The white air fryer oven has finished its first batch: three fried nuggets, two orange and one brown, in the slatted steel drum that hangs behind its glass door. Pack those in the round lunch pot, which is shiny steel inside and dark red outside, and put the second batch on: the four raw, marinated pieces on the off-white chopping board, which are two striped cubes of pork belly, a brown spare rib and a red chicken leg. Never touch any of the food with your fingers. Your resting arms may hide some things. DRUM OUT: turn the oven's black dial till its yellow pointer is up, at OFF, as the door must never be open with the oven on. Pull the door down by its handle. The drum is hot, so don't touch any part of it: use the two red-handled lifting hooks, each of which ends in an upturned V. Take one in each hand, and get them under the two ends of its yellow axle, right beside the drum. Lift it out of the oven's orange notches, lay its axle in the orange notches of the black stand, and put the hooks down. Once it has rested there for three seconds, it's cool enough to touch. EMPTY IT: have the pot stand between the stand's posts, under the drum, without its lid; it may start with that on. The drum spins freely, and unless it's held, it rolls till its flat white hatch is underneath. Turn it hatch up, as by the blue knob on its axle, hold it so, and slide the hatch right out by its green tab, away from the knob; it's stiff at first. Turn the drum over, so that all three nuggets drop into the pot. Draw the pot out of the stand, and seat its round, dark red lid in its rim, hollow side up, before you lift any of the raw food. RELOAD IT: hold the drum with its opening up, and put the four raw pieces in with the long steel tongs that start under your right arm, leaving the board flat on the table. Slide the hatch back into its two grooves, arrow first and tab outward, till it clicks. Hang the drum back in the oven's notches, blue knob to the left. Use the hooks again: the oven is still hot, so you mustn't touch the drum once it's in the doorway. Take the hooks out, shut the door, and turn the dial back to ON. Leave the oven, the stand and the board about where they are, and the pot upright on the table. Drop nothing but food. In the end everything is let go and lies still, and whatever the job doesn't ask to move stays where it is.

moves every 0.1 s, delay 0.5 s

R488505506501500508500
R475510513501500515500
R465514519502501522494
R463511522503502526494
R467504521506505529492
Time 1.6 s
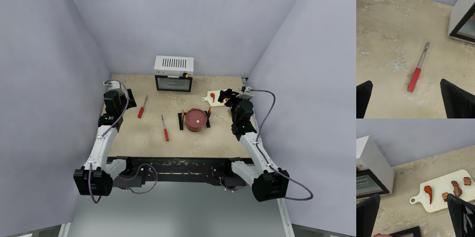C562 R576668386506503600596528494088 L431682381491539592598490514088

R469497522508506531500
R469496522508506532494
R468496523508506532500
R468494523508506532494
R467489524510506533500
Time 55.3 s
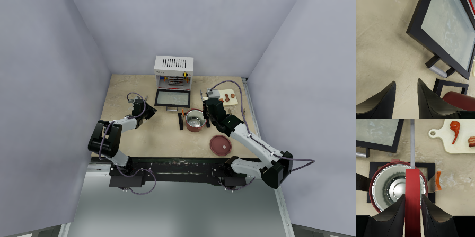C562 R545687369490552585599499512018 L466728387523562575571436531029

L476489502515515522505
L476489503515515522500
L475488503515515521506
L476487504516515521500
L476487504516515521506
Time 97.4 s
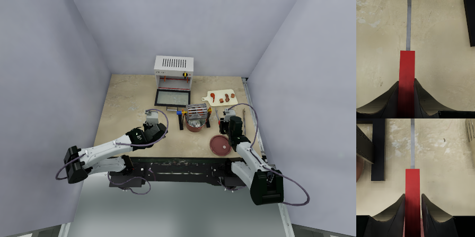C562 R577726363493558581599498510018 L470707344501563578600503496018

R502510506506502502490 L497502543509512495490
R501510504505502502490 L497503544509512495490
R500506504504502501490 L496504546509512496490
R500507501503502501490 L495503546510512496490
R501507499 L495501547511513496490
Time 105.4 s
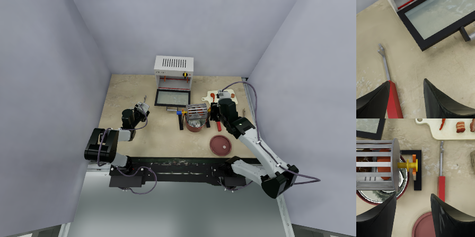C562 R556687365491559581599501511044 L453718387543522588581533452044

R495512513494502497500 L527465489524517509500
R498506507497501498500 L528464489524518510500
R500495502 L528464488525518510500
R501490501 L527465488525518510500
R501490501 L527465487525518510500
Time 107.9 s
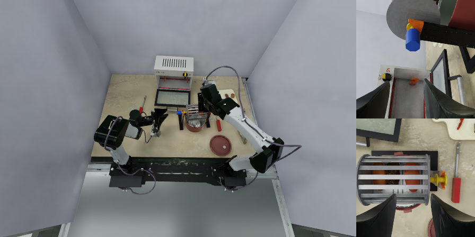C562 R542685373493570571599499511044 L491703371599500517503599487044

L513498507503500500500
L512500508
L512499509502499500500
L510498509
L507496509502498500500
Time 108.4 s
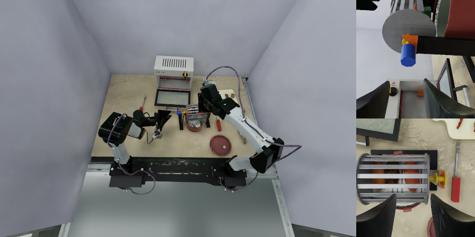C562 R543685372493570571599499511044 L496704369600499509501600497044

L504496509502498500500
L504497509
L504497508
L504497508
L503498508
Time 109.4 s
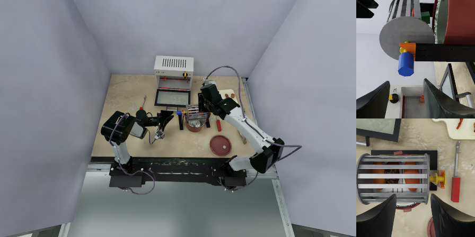C562 R543685372493570571599499511044 L500705369600500507500600500044

L504498508
L504498508
L503498508
L504498508
L504498508
L504498508
L504498508
L504498508
L503498507
L501501504
L500502502
hold
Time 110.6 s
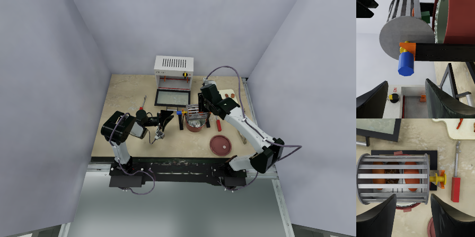C562 R543685372493570571599499511044 L500705369600500507500600501049

hold
hold
L508500501
L514500502
L515500502
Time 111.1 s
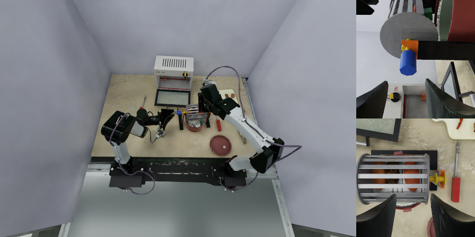C562 R543685372493570571599499511044 L500704371600499509500600501049

L514501503
L510502504
L510501504
L507501503
L507501502
L507501502
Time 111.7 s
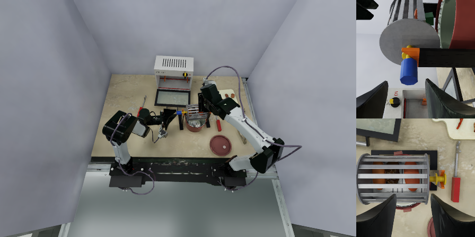C562 R543685372493570571599499511044 L504704371600500508500600501049

L509500502
L509500502
L506500502
L503500502
hold
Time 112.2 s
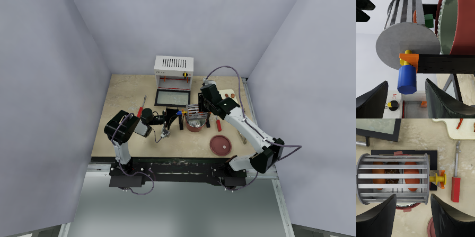C562 R543685372493570571599499511044 L508704371600500509500600500049

hold
hold
hold
L500500500501500499460
L500500500501500499460
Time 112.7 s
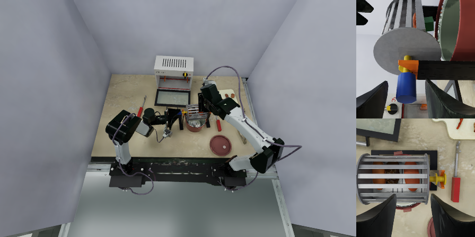C562 R543685372493570571599499511044 L510704372600500509500600500049

L500500500501500499464
L500500500500500500478
L500500500500500500478
L500500500500500500478
L500500500486500498490
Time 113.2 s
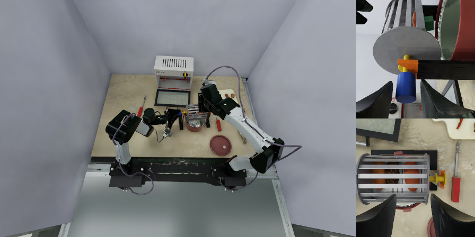C562 R543685372493570571599499511044 L510704372600500509500600500030

L500499500472501497490
L500499500460501495490
L499499500452501495490
L498499500448501495490
L498499500446501495490
L498499498446501495490
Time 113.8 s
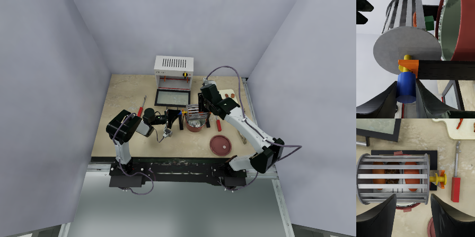C562 R543685372493570571599499511044 L510704372600499509501600497023

L497499498445501495490
L497499499445501495490
L497499499445501495490
L497500499445501495490
L496500499446500495490
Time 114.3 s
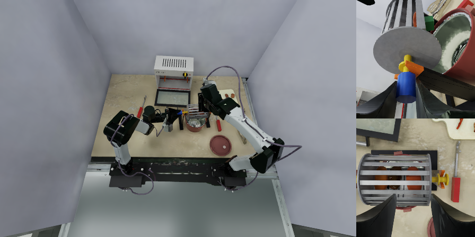C562 R543685372493570571599499511044 L511704372600498509506585448023

L496500499446500495490
L496500499446501495490
L496500499447501494490
L496500499447501494490
L496500499447501494490
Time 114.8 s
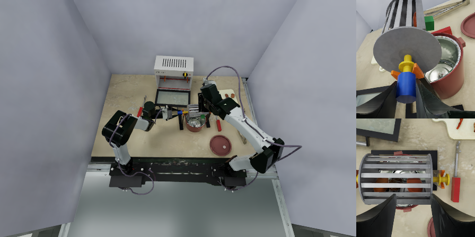C562 R543685372493570571599499511044 L512704372600499509509540409023

L496500499447501494490
L496500499447501494490
L496500499447501494490
L496500499448501495490
L496500499448501495490
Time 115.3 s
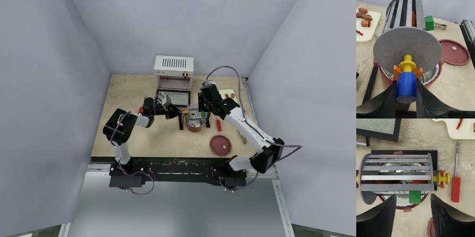C562 R543685372493570571599499511044 L512704372600499510509480402023

L496501499448501495490
L496501499448501494490
L496501499448501494490
L496501498448501494490
L496500498462501496490
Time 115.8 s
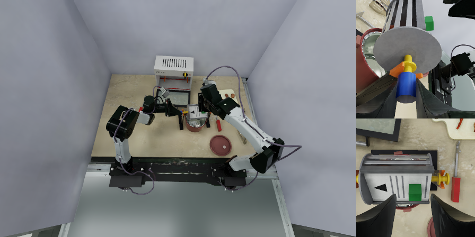C562 R543685372493570571599499511044 L512704371600500510507427432023

L496500499476500498490
L496500499488500499490
L496500499495500499490
L496500499
L496500499
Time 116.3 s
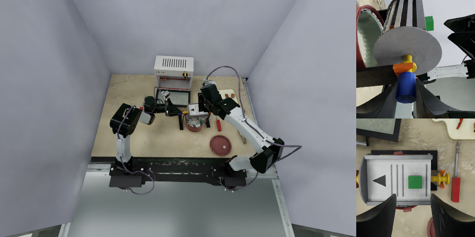C562 R543685372493570571599499511044 L512704371599500510502401485023

L496500499
L496501499
L496501499
L496500499
L496500499
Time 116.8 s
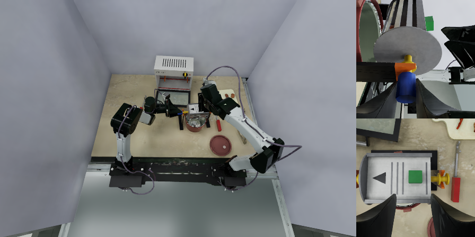C562 R543685372493570571599499511044 L512704371599501510501400501023

L496500499
L496500499
L496500499
L496500499
L497500499
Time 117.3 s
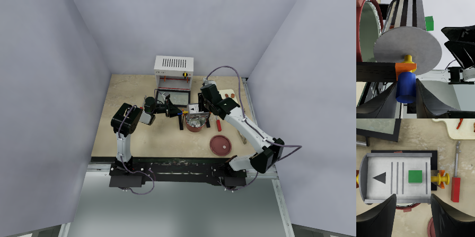C562 R543685372493570571599499511044 L512704371600501510501400501023

L498500499
hold
hold
hold
hold
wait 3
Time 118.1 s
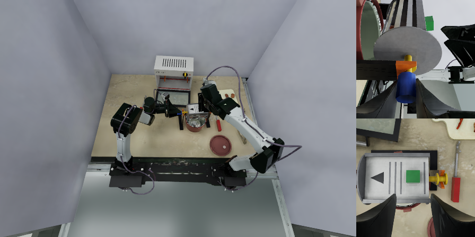C562 R543685372493570571599499511044 L511704371599500510500400501023

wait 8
L500500500509500501490
L500499500518500503490
L500499500517500502490
L500499500512500502490
L500500500507500501490
L500499500504500501490
hold
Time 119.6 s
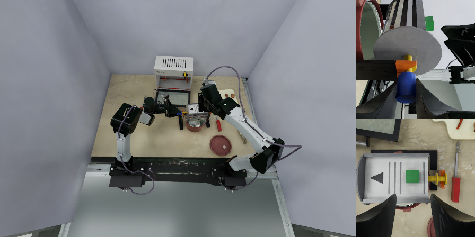C562 R543685372493570571599499511044 L511704371599500510500400497023

hold
hold
R499509504499500500500
R499516507498500500500
R498517508
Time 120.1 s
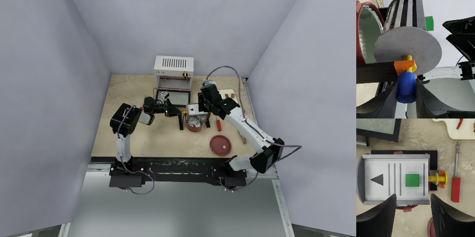C562 R543685372493570571599499511044 L511704371599500511501401486023

R498523509
R496528507496499499500
R496530506496499499500
R496525505496499499500
R496522505497498499500
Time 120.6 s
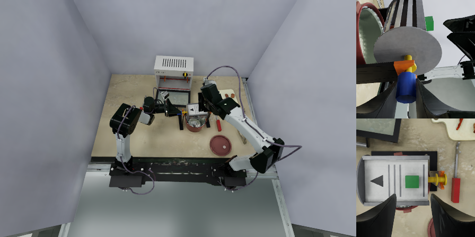C562 R543684373493569572600499510044 L511704371599500511502401484023

R497521505
R497523505497498499500
R497525504497498499500
R497524504497498499500
R497521502497498499500
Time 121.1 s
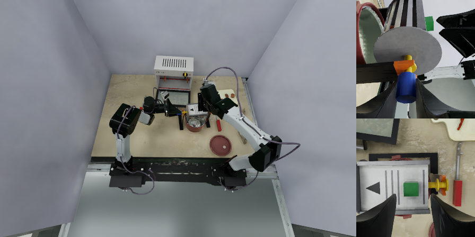C562 R543688375494570571600500509044 L511704371599500511502401484023

R498518502497498499500
R498517501497498498500
R498517500497498498500
R499517500497498498500
R499517499497498498500
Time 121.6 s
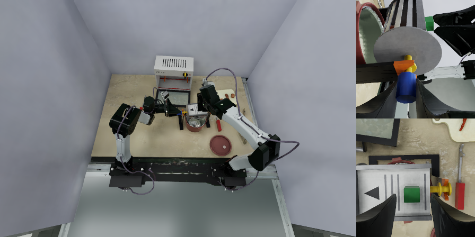C562 R542691377494570571600500508044 L511704371599500511502401484023

R499517499497498498500
R499517499497498498500
R499516499497498498500
R499515499497498498500
R499516499497498498500
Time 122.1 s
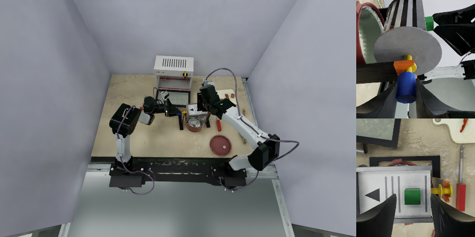C562 R542691377493569572600501508044 L511704371599500511502401484023

R499516499497498498500
R499516499497498498500
R499515499497498498500
R499516499496498498500
R499514499497498498500
R499512499497498498500
R499510499498498498500
R499510499498498499500
R499510499498498499500
